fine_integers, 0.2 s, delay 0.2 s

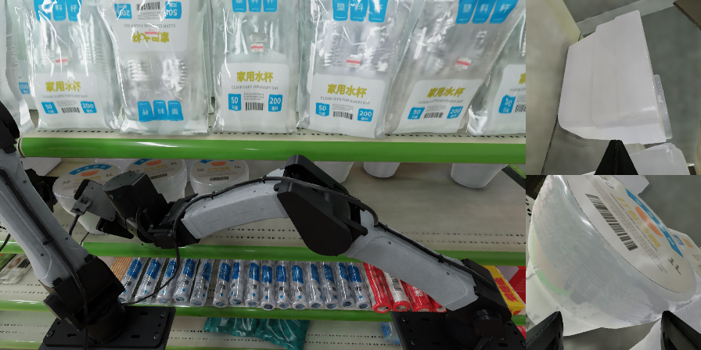R 223 375 103, 64 73 -24, 67 -38 64, 62. L 307 529 99, 90 -41 -16, 2 -32 95, 0. Camera -251 32 512, 82 2 -57, 2 -100 0
22277,37504,10254,-17032,-17055,-18808,6187,30687,52922,9868,16799,7750,10337,0

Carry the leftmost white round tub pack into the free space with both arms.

22493,36819,9310,-17065,-17557,-18662,6238,30559,52462,10503,16370,7843,10298,0
